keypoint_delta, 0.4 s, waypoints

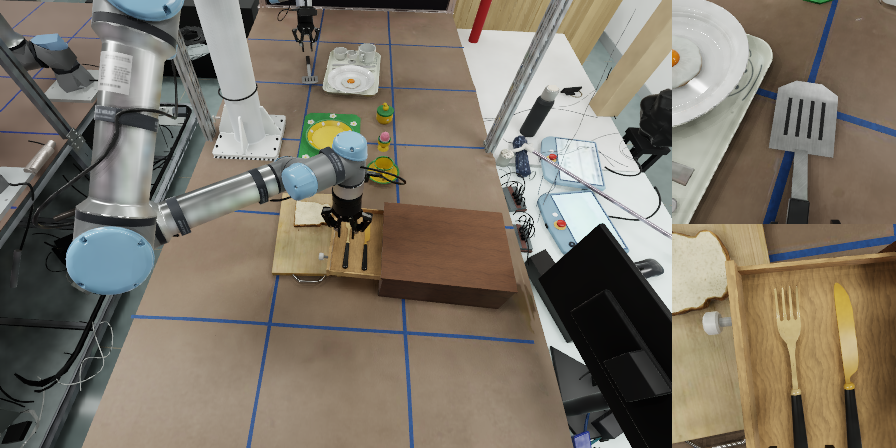R 32 821 534, 1 100 -9, 98 -3 -20, 36. L -140 913 1688, 5 88 -48, -97 -8 -24, 40. Camera 1003, 0 82 57, 100 0 0

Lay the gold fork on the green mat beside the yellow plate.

R508499497493497490494501500 L498497536493511522505502506
